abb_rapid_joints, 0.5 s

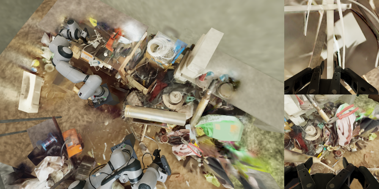R joints -1 -65 -9 -163 -7 126 -5, 346 -422 391, 48 -1 -88, -1 -100 1, 89. L joints -63 -59 139 -84 45 126 65, 51 1072 12, 0 0 -100, -4 -100 0, 34. Camera 346 -29 1394, 6 13 -99, 91 -41 0
T_ROB_R: MoveAbsJ [-1.2,-64.9,-9.4,-163.3,-6.8,126.5,-5.1], vmax, fine, tool0;
T_ROB_R: g_MoveTo 89.2;
T_ROB_L: MoveAbsJ [-63.1,-59.0,139.5,-84.2,44.5,126.4,64.5], vmax, fine, tool0;
T_ROB_L: g_MoveTo 33.7;

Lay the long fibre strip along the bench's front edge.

T_ROB_L: MoveAbsJ [-62.8,-59.1,139.2,-84.4,44.6,126.1,64.5], vmax, fine, tool0;
T_ROB_L: g_MoveTo 0.2;
